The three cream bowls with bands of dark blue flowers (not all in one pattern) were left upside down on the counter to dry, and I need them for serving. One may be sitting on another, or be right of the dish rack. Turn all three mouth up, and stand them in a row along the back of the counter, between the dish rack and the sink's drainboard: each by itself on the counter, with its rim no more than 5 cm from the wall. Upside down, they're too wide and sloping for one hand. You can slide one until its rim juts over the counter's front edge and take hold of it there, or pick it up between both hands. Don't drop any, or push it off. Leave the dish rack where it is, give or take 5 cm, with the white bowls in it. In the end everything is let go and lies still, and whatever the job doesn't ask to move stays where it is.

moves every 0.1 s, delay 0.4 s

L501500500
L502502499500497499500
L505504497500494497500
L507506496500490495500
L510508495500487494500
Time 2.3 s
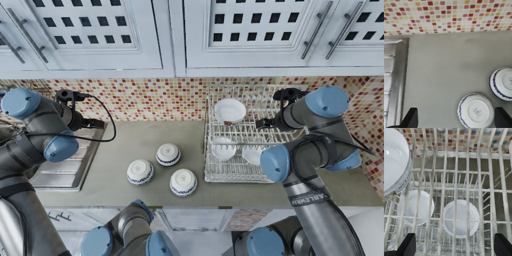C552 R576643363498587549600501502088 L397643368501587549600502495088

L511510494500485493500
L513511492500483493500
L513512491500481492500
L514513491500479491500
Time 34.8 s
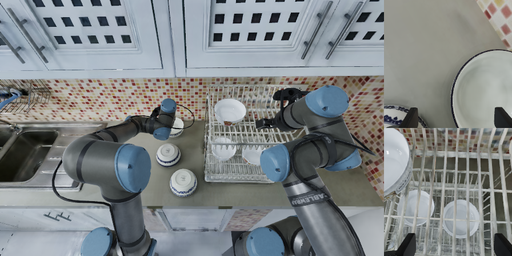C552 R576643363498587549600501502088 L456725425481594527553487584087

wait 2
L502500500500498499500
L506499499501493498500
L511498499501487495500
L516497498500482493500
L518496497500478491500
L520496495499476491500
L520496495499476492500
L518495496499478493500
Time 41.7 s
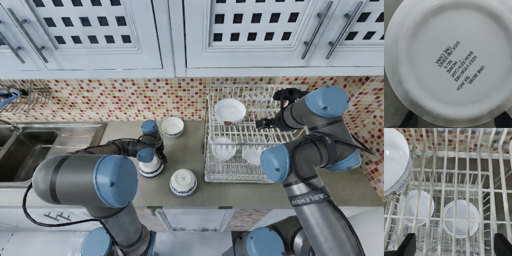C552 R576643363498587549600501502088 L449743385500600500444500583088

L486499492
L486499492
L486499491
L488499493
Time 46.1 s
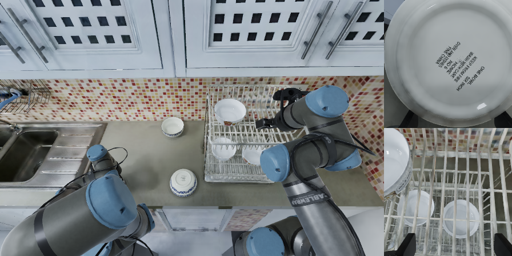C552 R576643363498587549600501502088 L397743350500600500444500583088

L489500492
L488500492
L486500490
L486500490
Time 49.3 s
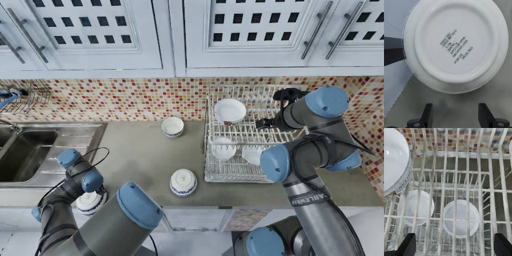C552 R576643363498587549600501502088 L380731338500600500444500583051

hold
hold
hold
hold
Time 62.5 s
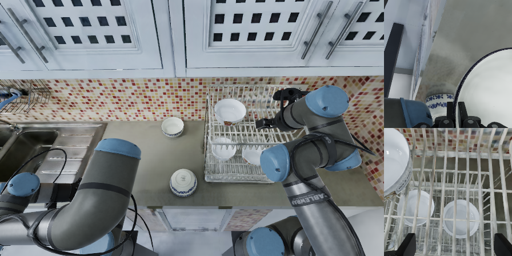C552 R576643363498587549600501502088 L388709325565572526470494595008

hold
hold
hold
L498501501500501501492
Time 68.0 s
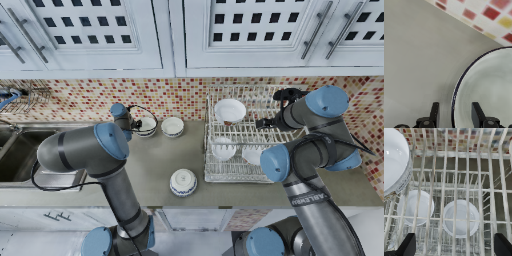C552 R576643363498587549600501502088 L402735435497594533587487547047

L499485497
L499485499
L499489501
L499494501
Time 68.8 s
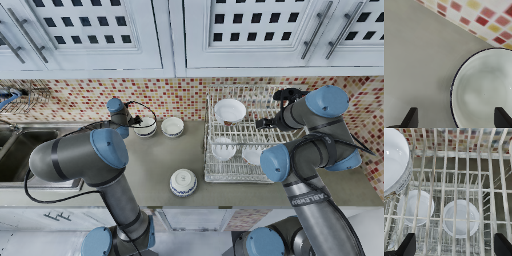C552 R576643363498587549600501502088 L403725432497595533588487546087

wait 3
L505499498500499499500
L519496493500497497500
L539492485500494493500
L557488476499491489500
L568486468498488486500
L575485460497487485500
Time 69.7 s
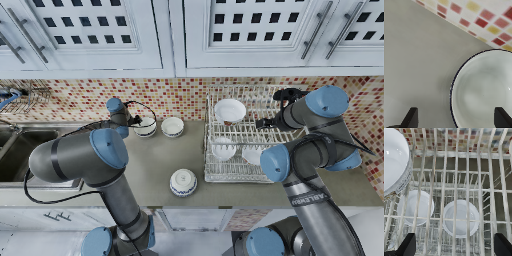C552 R576643363498587549600501502088 L403724432497594533587486547087

L577485455495486484500
L574486451494486485500
L566487452493487486500
L556490455494489489500
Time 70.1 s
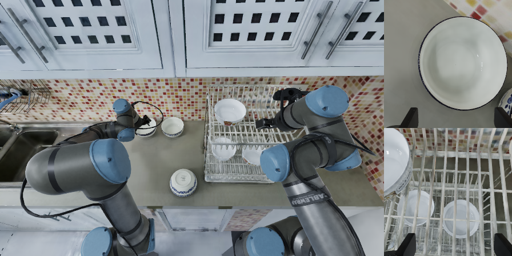C552 R576643363498587549600501502088 L420721425505594532580477556087

L542492464494491491500
L526496476496494494500
L511499489498498497500
L504501497
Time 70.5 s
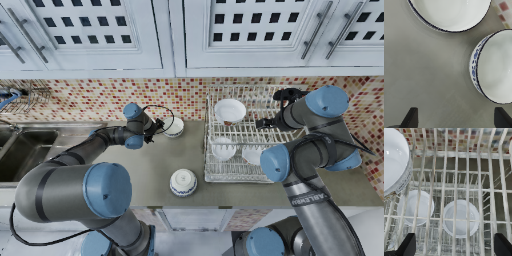C552 R576643363498587549600501502088 L450715407519594528561466572087

hold
hold
hold
hold
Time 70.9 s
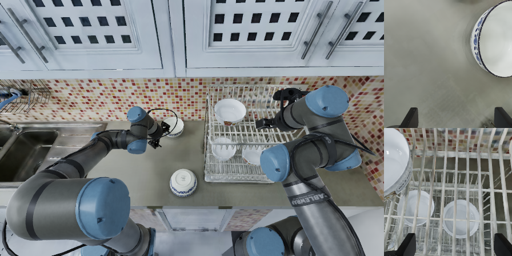C552 R576643363498587549600501502088 L459713400524594526553465577087

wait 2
L503501497500499500500
L511502491498497498500
L522505481495495496500
L534507472493492494500
L542510462491490494500
L547511455489489493500
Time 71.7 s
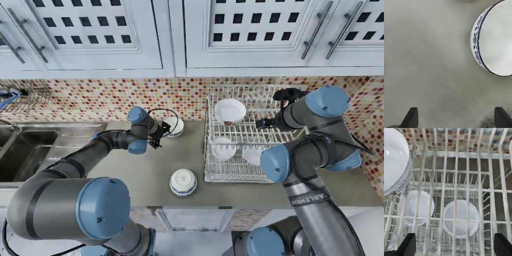C552 R576643363498587549600501502088 L460713399524594525553465577087

L549511449488488493500
L548512443486487493500
L546512440486486494500
L542511440485487495500
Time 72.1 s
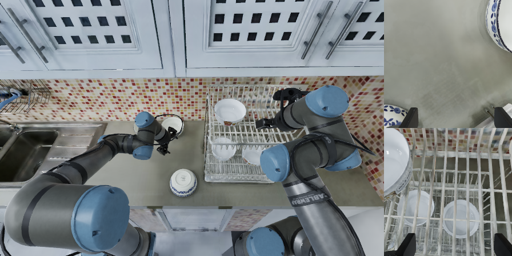C552 R576643363498587549600501502088 L472716389529594520542469585087

L537510442486488497500
L530508447487489498500
L523507454489490498500
L517506465492493499500
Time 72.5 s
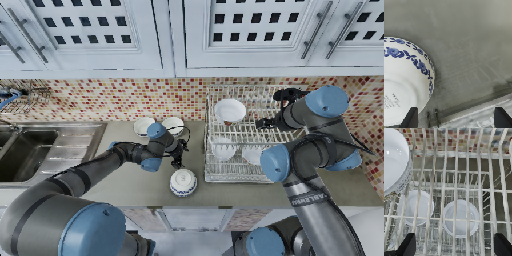C552 R576643363498587549600501502088 L490721369534594509525482595087

L510504478495496499500
L504501490
L501500497
hold
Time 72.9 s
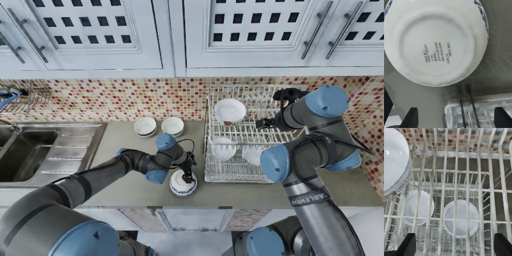C552 R576643363498587549600501502088 L501724350537593499511497599087

hold
hold
L501511501
L503534502
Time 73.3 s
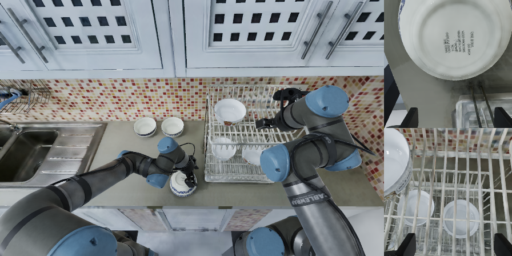C552 R576643363498587549600501502088 L503724347537593497509500600087

L504555501
L503551499
L501528498
L499508499
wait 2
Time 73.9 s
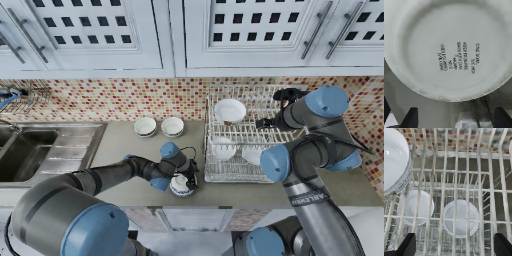C552 R576643363498587549600501502088 L504737347538593497509499600087

hold
L494500501500498500500
L488500502500496500500
L484499504500495500500
L484499504500496500500
L484499504500496500500
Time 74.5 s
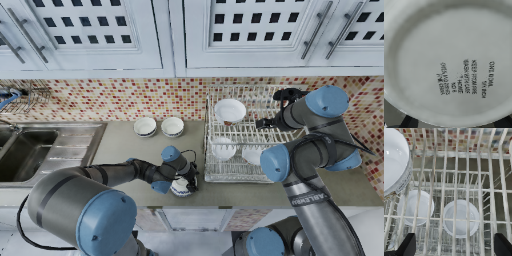C552 R576643363498587549600501502088 L504741347538593497509500600087

L483500504500496500500
L484500504500495500500
L486500504500496500500
L487499502500497500500
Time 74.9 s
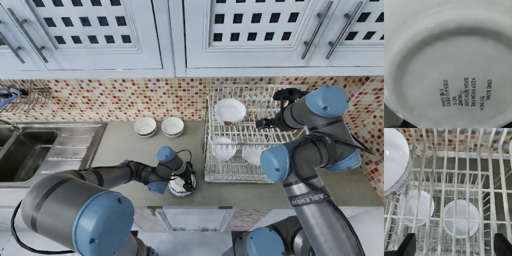C552 R576643363498587549600501502088 L499741348538593499503500600087

L485500502500497500500
L484500501
L483500502500497500500
L483499501500497500500
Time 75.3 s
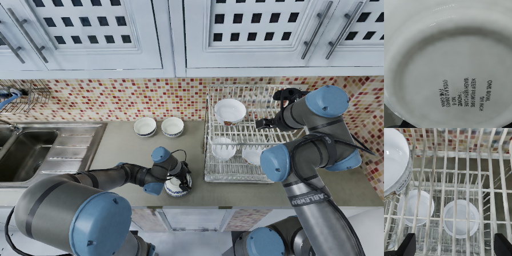C552 R576643363498587549600501502088 L493741349538593501498500600087

L483499501500496500500
L484500501500497500500
L484500501500497500500
L484500501
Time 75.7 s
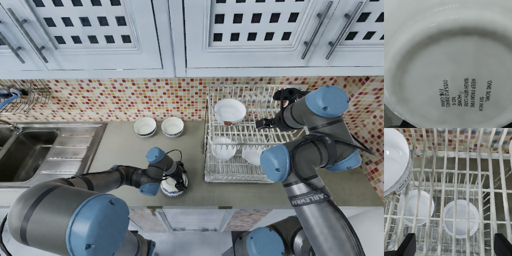C552 R576643363498587549600501502088 L488741349538593502495500600088

L484500500500498500500
L484500500
L484500499500498500500
L483499499500498500500
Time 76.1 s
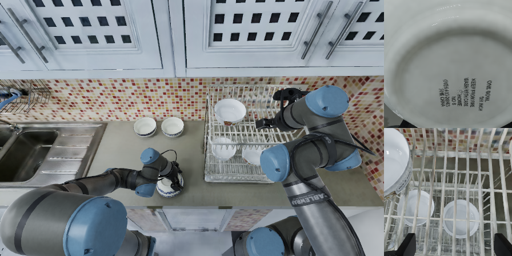C552 R576643363498587549600501502088 L482741350537593503491500600088

L483500499
L483500499500498500500
L484500500
L484500499500498500500
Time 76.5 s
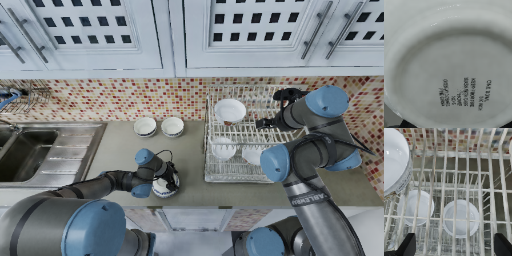C552 R576643363498587549600501502088 L476741349537593504488500599088

L484500499
L484500498500498500500
L484500498
L484500498
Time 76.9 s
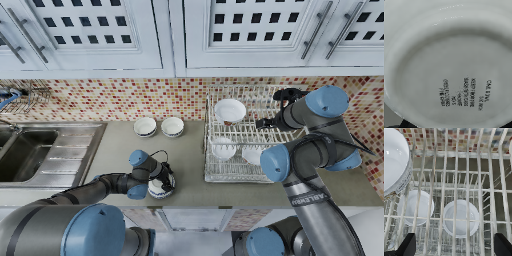C552 R576643363498587549600501502088 L470741349537593505486500599088

L484500499500499500500
L483500499
L484500498500498500500
L484500498
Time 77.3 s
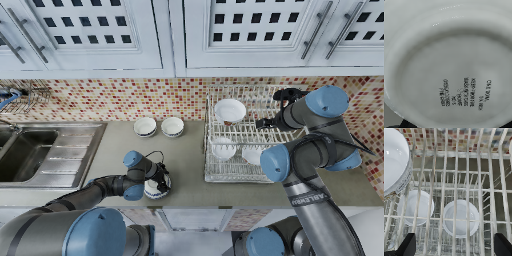C552 R576643363498587549600501502088 L464741348537593506484500599088

L484500498
L483500498
L483500497500499500500
L483500498
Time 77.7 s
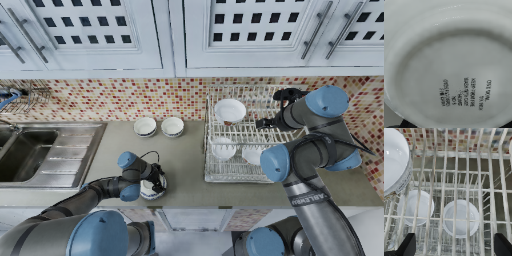C552 R576643363498587549600501502088 L458741348537593507483500599088

L484500498500498500500
L484500498
L484500497
L483500497
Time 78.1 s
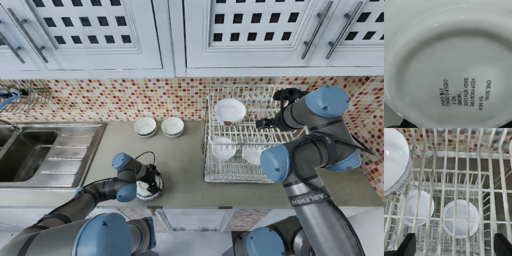C552 R576643363498587549600501502088 L452741347537593507482500598088

L484500497
L484500497500499501500
L484500498
L483500497
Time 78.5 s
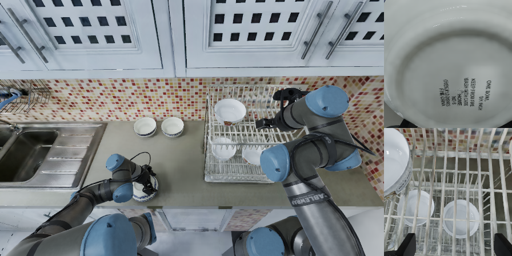C552 R576643363498587549600501502088 L446741346537593508481500598088

L483500497
L484500497500499500500
L484500497
L484500497
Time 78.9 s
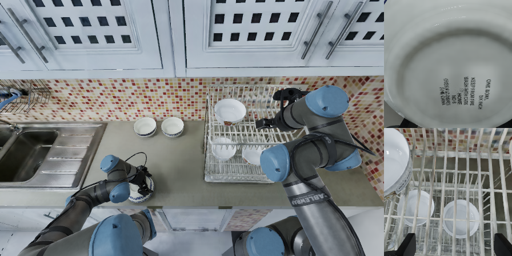C552 R576643363498587549600501502088 L440741345536593508480500598088

L484500497
L484500497500499500500
L484500497
L483500497
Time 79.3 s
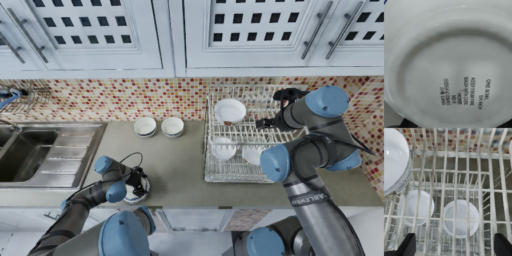C552 R576643363498587549600501502088 L434741344536593508479500598088

L484501497
L483500497
L484500497500499500500
L484499497
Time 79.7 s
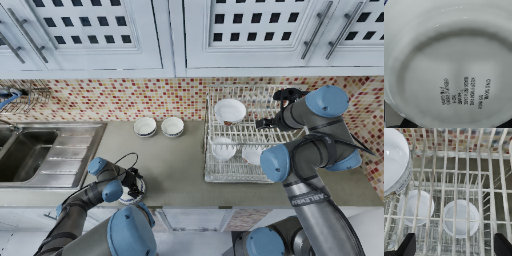C552 R576643363498587549600501502088 L429741343536593509478500598088

L484500497
L483500497
L483500497
L483499497
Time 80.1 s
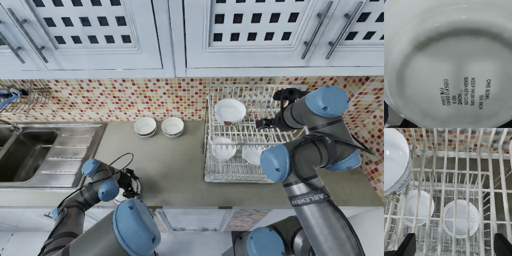C552 R576643363498587549600501502088 L423741341536593509478500597088

L484500497500499500500
L483500497
L484500497
L484499497
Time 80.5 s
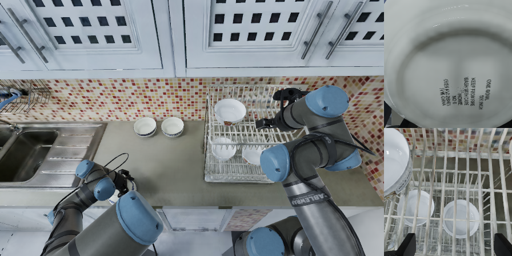C552 R576643363498587549600501502088 L417741340536593509477500597088

L484499497
L483500497
L483500496500499500500
L483500496
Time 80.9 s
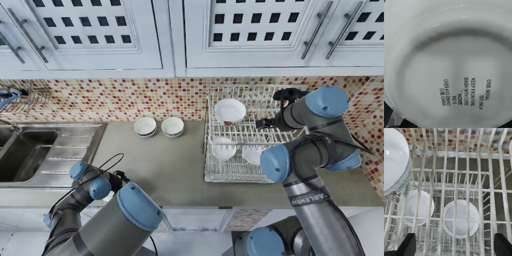C552 R576643363498587549600501502088 L412741339536593509476500597088

L484500496
L484500497
L484500497
L483499497
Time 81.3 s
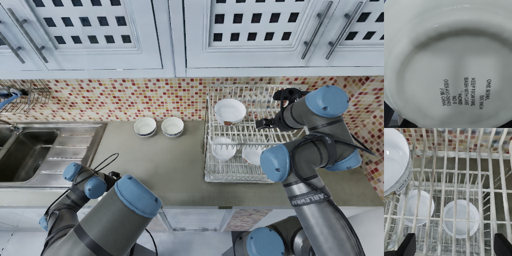C552 R576643363498587549600501502088 L405741337536593509476500597088

L483499496
L483500496
L484500496500499500500
L484500497
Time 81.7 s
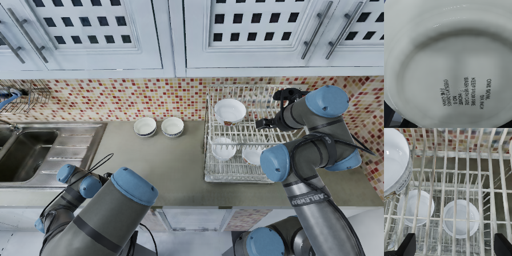C552 R576643363498587549600501502088 L400741336536593510476500597088

L483499497
L483500496
L484500496
L484500496
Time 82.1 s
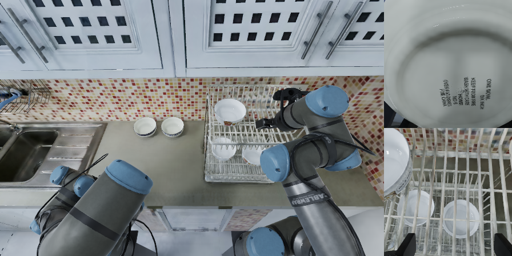C552 R576643363498587549600501502088 L394741335536593510475500597088

L484500497
L483500496
L484500496500499500500
L484499496
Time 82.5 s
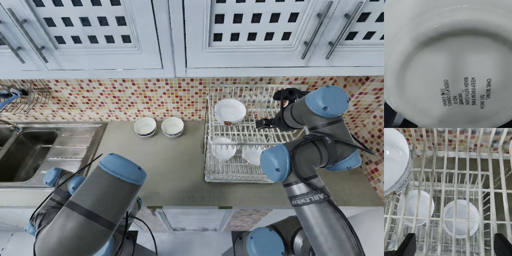C552 R576643363498587549600501502088 L389741333536593510475499597088

L489499498
L494500499
hold
L501494500
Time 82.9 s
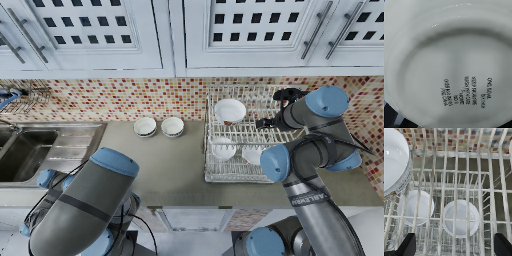C552 R576643363498587549600501502088 L383741332536593510474500597088

L503488501
L504484501
L504484502
L504484502
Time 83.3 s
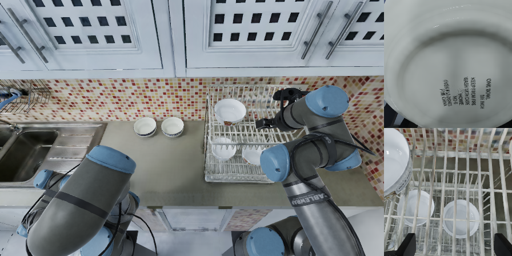C552 R576643363498587549600501502088 L381741331536593510474500597088

L504484502
L504484501
L505484501
L503490501
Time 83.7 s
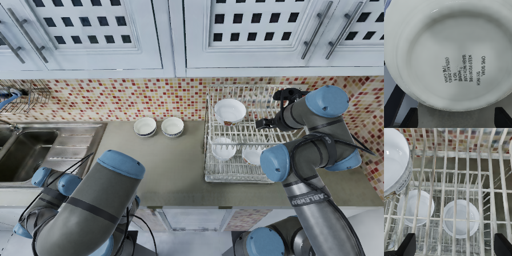C552 R576643363498587549600501502088 L382735331536593510474500597088

L501496501500500500460
L500499501500500500460
L500499501500500500460
L500499501500500500469
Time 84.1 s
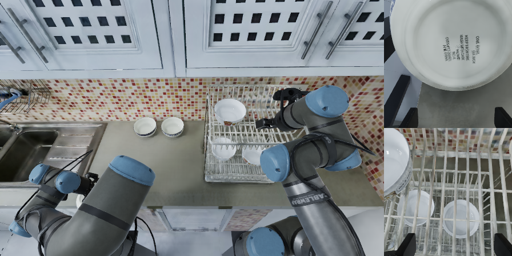C552 R576643363498587549600501502088 L384730332536593510474500597088

L500500500500500500484
L500500500500500500494
hold
hold
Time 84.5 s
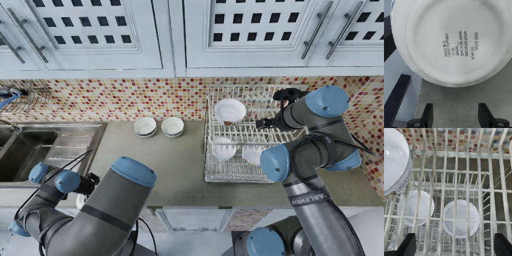C552 R576643363498587549600501502088 L384729332536593510474500597051

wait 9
L498498501500499499500
L492491504500495496500
L483481509500490490500
L473472513500484485500
L464465516500480481500
L454459516501476478500
